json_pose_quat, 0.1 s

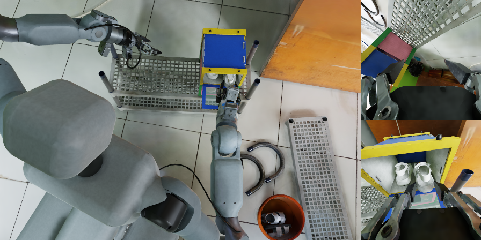R 527 -196 412, 86 27 -44, 30 -95 -1, 46. L 546 152 388, 45 -54 -71, 43 83 -36, 99. Camera 1 -248 1521, 26 13 -96, 46 -89 0
{"right": {"position": [0.527, -0.196, 0.412], "rotation": [0.083, -0.838, -0.126, -0.524], "gripper": 0.046}, "left": {"position": [0.546, 0.152, 0.388], "rotation": [0.292, 0.159, 0.910, -0.247], "gripper": 0.099}}

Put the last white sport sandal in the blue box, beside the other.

{"right": {"position": [0.550, -0.187, 0.409], "rotation": [0.079, -0.850, -0.128, -0.505], "gripper": 0.000}, "left": {"gripper": 0.100}}
